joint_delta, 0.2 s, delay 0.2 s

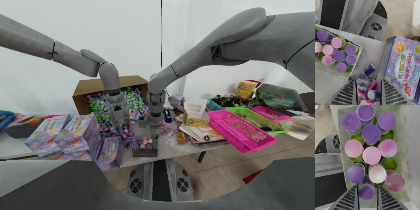R joints 32 -3 -126 -99 108 -54 7, 130 35 95, -1 2 -100, 99 -11 -1, 33. L joints -59 50 153 -120 -12 -16 -61, 147 222 202, -1 0 -100, -43 90 0, 42. Base. Camera -241 24 603, 86 -1 -50, -1 -100 0

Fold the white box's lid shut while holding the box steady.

R527491511487499488517499 L495491511501495497510501 B500500500
